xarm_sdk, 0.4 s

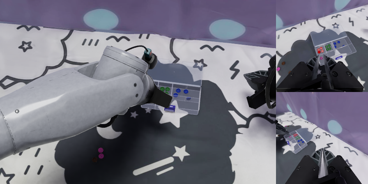R 574 -265 73, 62 48 -62, 61 -79 0, 0. L 539 -47 35, 43 -19 -88, -41 -91 0, 12. Camera 89 -54 842, 49 3 -87, 6 -100 0
right.set_servo_cartesian([574.0, -265.1, 72.7, -179.6, -51.8, 37.6])
right.set_gripper_position(0)
left.set_servo_cartesian([538.5, -47.4, 35.0, -179.9, -27.8, -24.0])
left.set_gripper_position(134)

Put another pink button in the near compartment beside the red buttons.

right.set_servo_cartesian([574.0, -265.2, 72.5, -179.7, -51.8, 37.5])
left.set_servo_cartesian([524.3, 35.4, 42.6, -179.8, -27.8, -20.8])
left.set_gripper_position(199)
